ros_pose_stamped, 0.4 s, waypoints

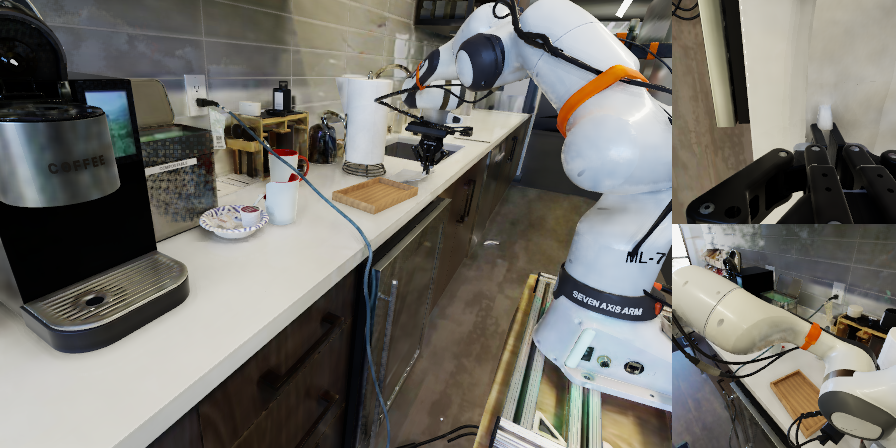R 496 -590 37, 2 -1 -100, 100 -2 2, 9. Camera 86 638 375, 48 -77 -41, -83 -55 6
pose: {position: {x: 0.4962, y: -0.5896, z: 0.0367}, orientation: {x: 0.713, y: 0.701, z: 0.001, w: 0.010}}
gripper: {position: 0.0089}

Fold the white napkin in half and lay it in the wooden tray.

pose: {position: {x: 0.4909, y: -0.5614, z: 0.1548}, orientation: {x: 0.721, y: 0.693, z: 0.000, w: 0.002}}
gripper: {position: 0.0004}
